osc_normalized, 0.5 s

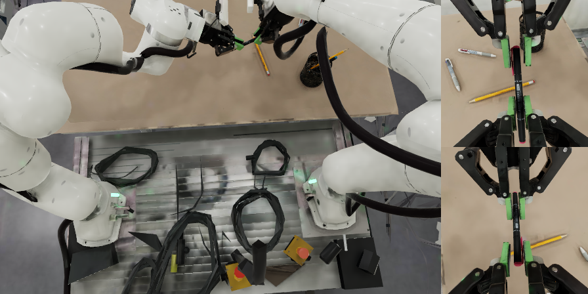R 429 -170 166, 2 42 -91, 100 -4 0, 16. L 432 -111 130, -4 -83 -56, -100 4 0, 9. Camera -153 -11 971, 28 -2 -96, -7 -100 0

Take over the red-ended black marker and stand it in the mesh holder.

[-0.004, 0.000, -0.003, 0.001, 0.003, 0.005, 1.00, 0.001, -0.001, 0.000, 0.000, 0.000, 0.000, 1.00]
